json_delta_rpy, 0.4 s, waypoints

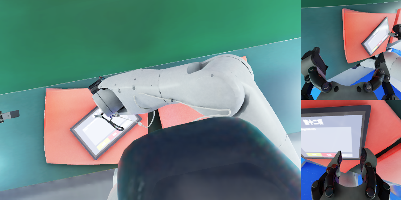R 306 117 72, -3 4 -100, 48 -88 -5, 46. L 350 487 182, 22 -49 -84, -14 -87 47, 119. Camera 188 27 958, 15 -3 -99, -19 -98 0

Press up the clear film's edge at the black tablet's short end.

{"right": {"position": {"x": 3.9, "y": -0.8, "z": -12.0}, "rotation": {"roll": -0.3, "pitch": 0.4, "yaw": 1.5}, "grip": 0.37}, "left": {"position": {"x": 0.4, "y": 2.0, "z": -2.0}, "rotation": {"roll": 0.0, "pitch": 0.2, "yaw": 0.5}, "grip": 1.00}}
